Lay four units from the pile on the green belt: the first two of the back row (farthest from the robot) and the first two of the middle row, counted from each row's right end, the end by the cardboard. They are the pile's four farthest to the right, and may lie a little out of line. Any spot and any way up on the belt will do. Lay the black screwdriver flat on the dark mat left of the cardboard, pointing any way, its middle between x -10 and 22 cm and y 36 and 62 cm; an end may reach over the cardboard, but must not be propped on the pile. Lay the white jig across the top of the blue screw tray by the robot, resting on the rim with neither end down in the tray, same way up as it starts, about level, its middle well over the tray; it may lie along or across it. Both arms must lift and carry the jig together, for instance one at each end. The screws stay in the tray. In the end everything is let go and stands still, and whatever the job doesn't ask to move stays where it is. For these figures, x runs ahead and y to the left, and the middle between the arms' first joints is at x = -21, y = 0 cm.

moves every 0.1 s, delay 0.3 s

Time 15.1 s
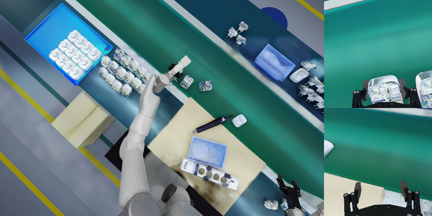C584 R662690177533559574590504457071e577682089 L530716333545569557568515428057e470666223

L501506502
L501503502500500499514
L501500501500500500509
L500500500500500500506
hold
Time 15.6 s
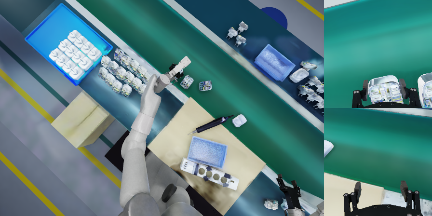C584 R662690177533559574590504457071e577682089 L531719334545569557568515428058e472666223

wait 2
L491488489
L482476478
L473482476501502502500
L471492478502504503500
L470499479502505504500
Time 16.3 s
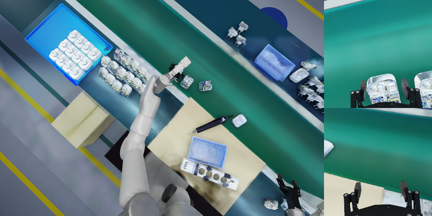C584 R662690177533559574590504457071e577682089 L529716331545569557568515428065e469667221

L469500479503505504500
L469499479503504504505
L470499479502504504505
L471497480502505504500
L470495480503505504500
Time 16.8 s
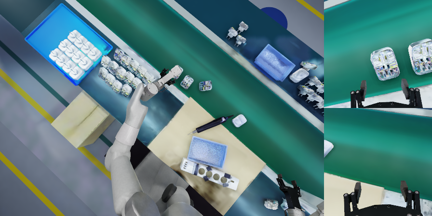C584 R662690177533559574590504457071e577682089 L515712321546569557562521424066e452667212

L472495481503505504500
L477496483502504504500
L481496487502503503500
L489498493
L491499494500502502500
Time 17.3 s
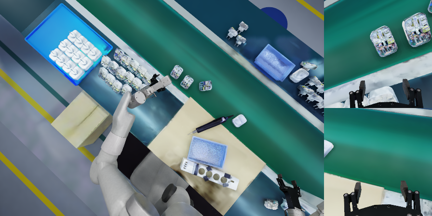C584 R662690177533559574590504457071e577682089 L502709311546569556553529421069e439663202

L492497494
L491497494501501501500
L493497495501501501500
L493498495
L494498495501502501500
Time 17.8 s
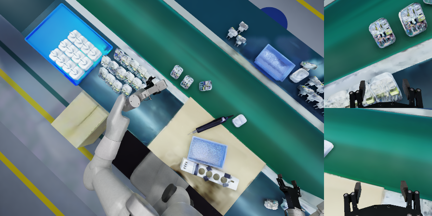C584 R662690177533559574590504457071e577682089 L496708307546569556550532419069e434661198

L494498495
L494499496
L496499498
hold
hold
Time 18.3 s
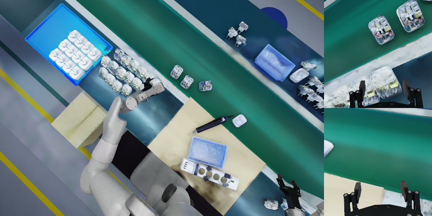C584 R662690177533559574590504457071e577682089 L493707305546569556548534419069e432660195

hold
L506510505500501500500
L510517510
L508515510500501501500
L506511510
L506510509
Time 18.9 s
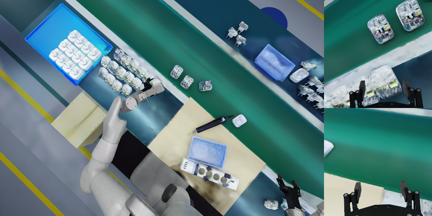C584 R662690177533559574590504457071e577682089 L494709306547569555547533418069e432660196

L506509508
L504507507
L501506505
L499506504
L499507503
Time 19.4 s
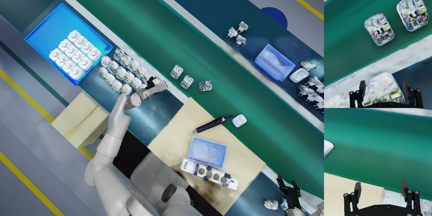C584 R662690177533559574590504457071e577682089 L497715310547569555546534418069e436662200

L499508503
L499505502
L499503502
L500502501
L500502501500500500460
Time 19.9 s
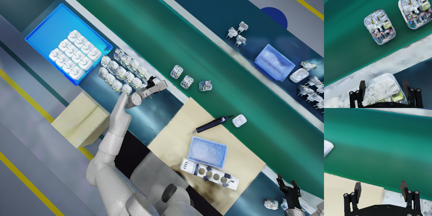C584 R662690177533559574590504457071e577682089 L497718311547569555546534418069e437662202

L500501501500500500460
L500501500500500500460
L500501500500500500460
L500501500500500500460
hold
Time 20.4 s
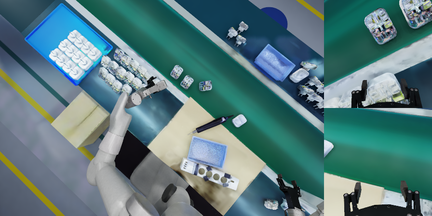C584 R662690177533559574590504457071e577682089 L497719312547569555546534418062e438662202

L507490501
L513479502
L522477508
L526482514
L521490523
L512495530501499500490
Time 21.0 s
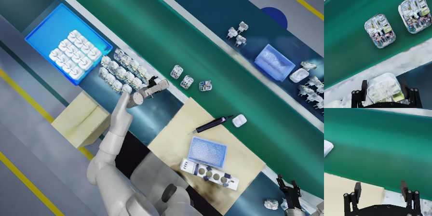C584 R662690177533559574590504457071e577682089 L500715312546570555547533418062e439662204

L507496533
L507497534
L506497535501499500490
L506497534
L507498533500498499490
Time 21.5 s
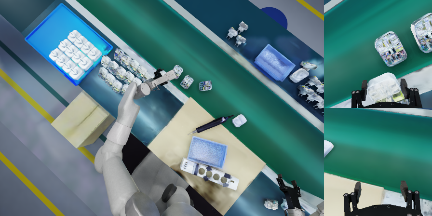C584 R662690177533559574590504457071e577682089 L508713324546570555547534418062e447662215

L507500530
L506499520
L504502515
L504505514
L505505513
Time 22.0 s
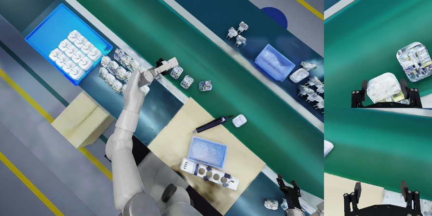C584 R662690177533559574590504457071e577682089 L510714339545570556549534419062e459659227

L505503511
L504502508
L502502505
L501504503
L501505502
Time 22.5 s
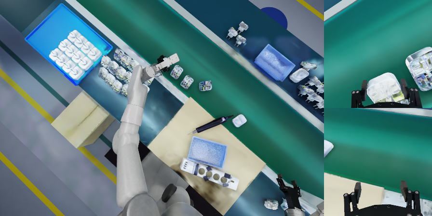C584 R662690177533559574590504457071e577682089 L512717345545570556549534419062e466656232

L501505502
L501503502
L501500502501500500514
L500500501501500500509
L500500500500500500507
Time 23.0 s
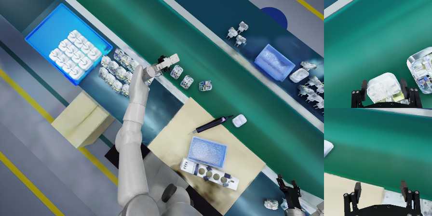C584 R662690177533559574590504457071e577682089 L512720346545569556549533419062e469655233

hold
hold
hold
L491489488
L482477477
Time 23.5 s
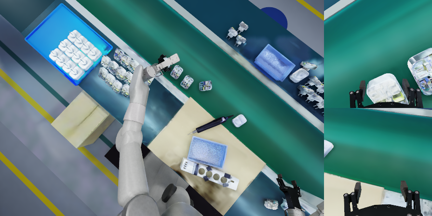C584 R662690177533559574590504457071e577682089 L513720346545569557549534420068e468656232

L475481473
L476491472
L476498471
L475499472501501501500
L476500472
L476499472
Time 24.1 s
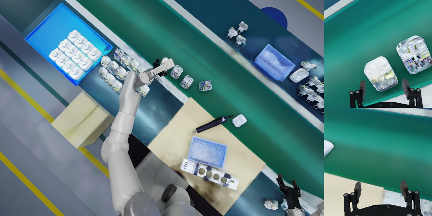C584 R662690177533559574590504457071e577682089 L505713335546569556549533419069e452659222

L476498472500501500500
L476498472
L477497472
L478496471500501501500
L478496471
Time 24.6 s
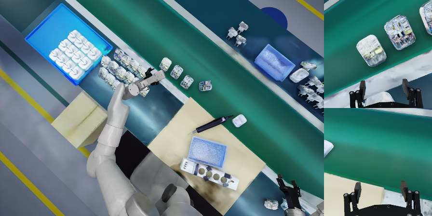C584 R662690177533559574590504457071e577682089 L493712321546569556548534419069e438658209

L478495471499501500500
L480495474
L483496479
L486496482500501500500
L492498490
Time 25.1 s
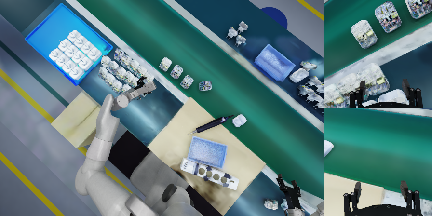C584 R662690177533559574590504457071e577682089 L482710307547569555546534418069e429656195

L494498492
L494497491
L494497491
L495497493
L496497494
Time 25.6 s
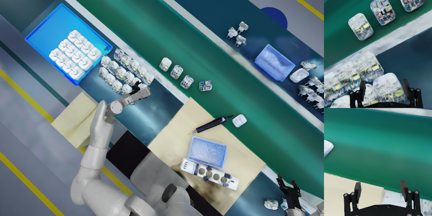C584 R662690177533559574590504457071e577682089 L477708300547569555545534418069e426654188

L496498494
L496498494
L496498494
L498498497
hold
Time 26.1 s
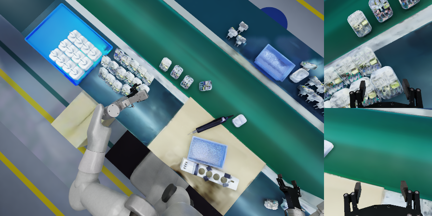C584 R662690177533559574590504457071e577682089 L474708296547569555545534418069e424654184

hold
hold
L507507507
L512514512
L511512511
L508510510
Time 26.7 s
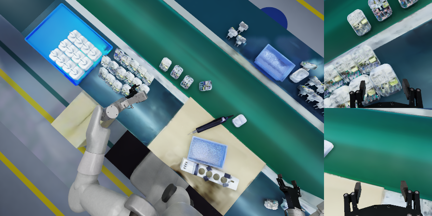C584 R662690177533559574590504457071e577682089 L473708296547569555546534418069e424654183

L507510509
L506509508
L505507507
L502506506
L500506504
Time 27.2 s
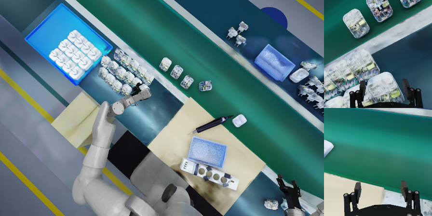C584 R662690177533559574590504457071e577682089 L478714300547569554546533417069e427656188

L499507504
L499507504
L499504503
L499502502
L499501502
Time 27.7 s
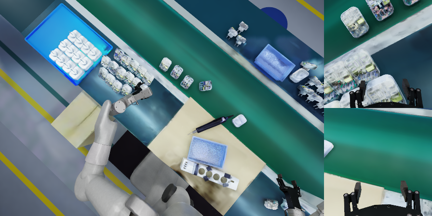C584 R662690177533559574590504457071e577682089 L478718302547569554545533417069e428657190

L499501502501499500460
L500501502501499500460
L501501500500500500460
L500501500500500500460
L500501500500500500460
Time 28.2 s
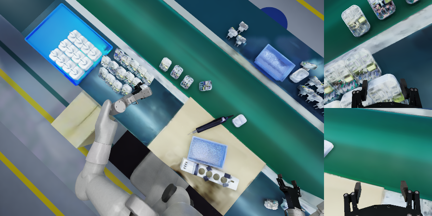C584 R662690177533559574590504457071e577682089 L478719303547569555546534418061e429658191

hold
L508491496
L515480493
L525481493
L531490495
L535495494
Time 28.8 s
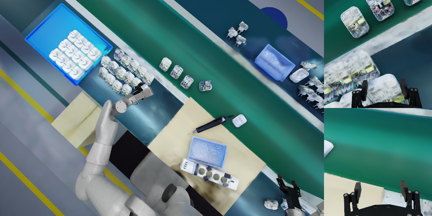C584 R662690177533559574590504457071e577682089 L480717302547569555546534418061e429658190

L536493495
L536493495
L536493495500500500490
L536494495
L537495496
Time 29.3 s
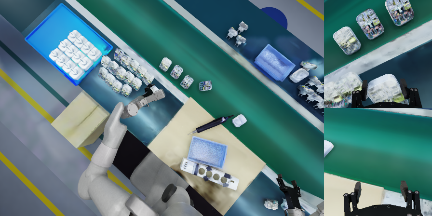C584 R662690177533559574590504457071e577682089 L495713298547569555546534418061e431660191

L537497496
L537497496501499499490
L536497496
L537498495
L536498496
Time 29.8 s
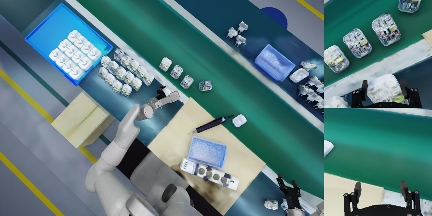C584 R662690177533559574590504457071e577682089 L513712295546570555547534418061e437665195

L537498495
L536497496
L536498496
L536498496
L536499496
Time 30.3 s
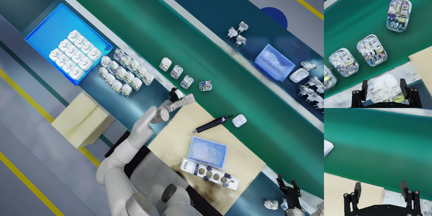C584 R662690177533559574590504457071e577682089 L531712293546570556547534419061e447671198

L536498496
L535498496500499500490
L536498496
L536499496
L536499496
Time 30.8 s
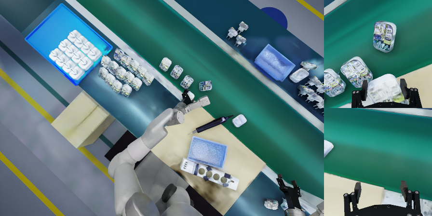C584 R662690177533559574590504457071e577682089 L548713290545570556548534419061e459675202

L535499495
L536499496
L532500497501499499490
L521499498
L516503499
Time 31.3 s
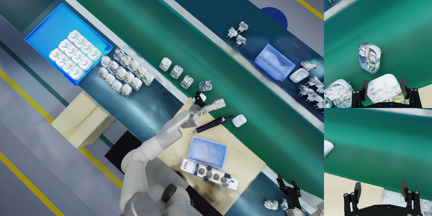C584 R662690177533559574590504457071e577682089 L566713287545570556548534419061e473678204

L515506502
L515505501
L512504501
L508502501
L505503501
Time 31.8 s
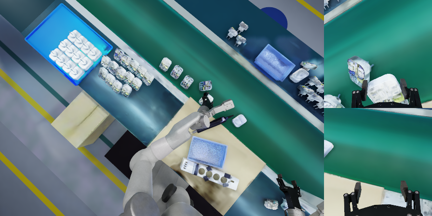C584 R662690177533559574590504457071e577682089 L577715286545569557549534420061e483679204

L502505502
L501506502
L501506502
L501506502
L501503502500500500514
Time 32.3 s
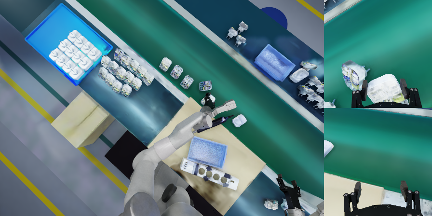C584 R662690177533559574590504457071e577682089 L580718286545569557549534420061e486679204

L500500502500500500509
L500500501500500500507e504501497
Le503501496
hold
L498501500
